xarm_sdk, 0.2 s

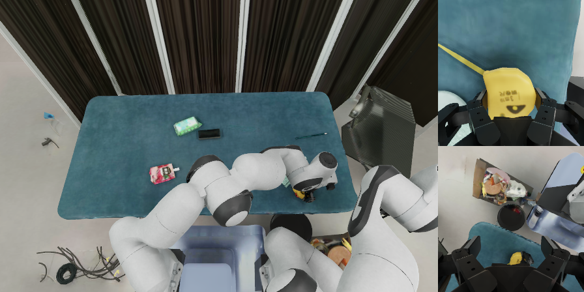R 166 -525 299, -1 4 -100, -49 87 4, 85. L 338 -370 24, -1 0 -100, -99 -10 1, 62. Camera -96 -9 1209, 49 3 -87, 4 -100 -1
right.set_servo_cartesian([165.9, -524.9, 299.4, 177.8, 0.3, -150.9])
right.set_gripper_position(850)
left.set_servo_cartesian([338.4, -369.7, 23.9, 179.7, 0.1, -84.1])
left.set_gripper_position(620)

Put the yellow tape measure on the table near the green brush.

right.set_servo_cartesian([165.8, -525.0, 299.5, 177.8, 0.3, -150.9])
left.set_servo_cartesian([338.3, -369.9, 19.4, 179.6, 0.0, -84.2])
left.set_gripper_position(218)
